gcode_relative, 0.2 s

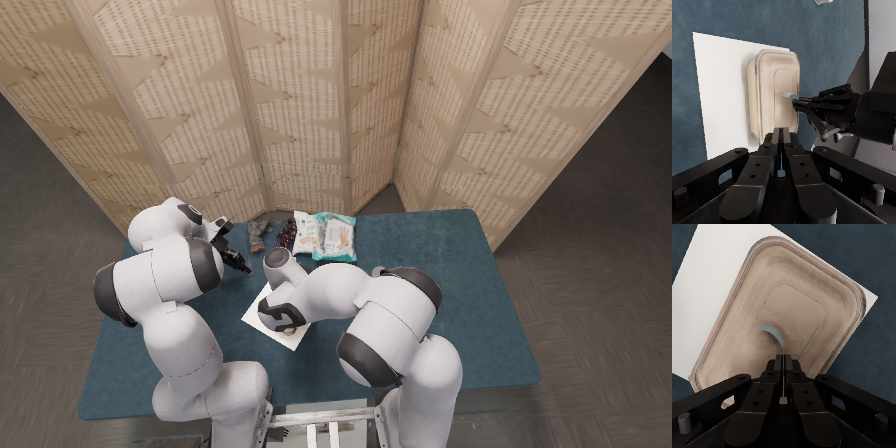R 311 120 88, 0 -3 -100, 5 -100 2, 1. L 394 272 172, -36 -71 -61, -27 -55 79, 1. Camera -128 -32 1223, 57 1 -82, 2 -100 1

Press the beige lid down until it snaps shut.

T1 G91 G1 X-0.1 Y0.1 Z-0.5 A0.0 B0.1 C-0.2 S0.3
T2 G91 G1 X0.0 Y0.0 Z0.0 A0.0 B0.0 C0.0 S0.0
